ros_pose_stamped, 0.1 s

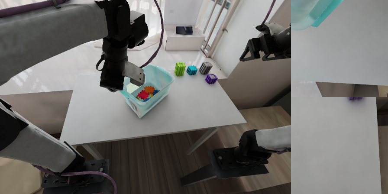R 278 -361 304, 44 0 -90, 0 -100 0, 90. L 246 165 238, 28 16 -95, -95 16 -25, 66. Camera -92 103 560, 62 -10 -78, -10 -99 5
right_pose: {position: {x: 0.2780, y: -0.3612, z: 0.3042}, orientation: {x: 0.975, y: -0.001, z: 0.223, w: 0.002}}
right_gripper: {position: 0.0896}
left_pose: {position: {x: 0.2456, y: 0.1648, z: 0.2383}, orientation: {x: -0.646, y: 0.746, z: -0.029, w: 0.159}}
left_gripper: {position: 0.0659}

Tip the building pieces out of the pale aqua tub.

left_pose: {position: {x: 0.2429, y: 0.1458, z: 0.2352}, orientation: {x: -0.554, y: 0.812, z: 0.008, w: 0.181}}
left_gripper: {position: 0.0661}
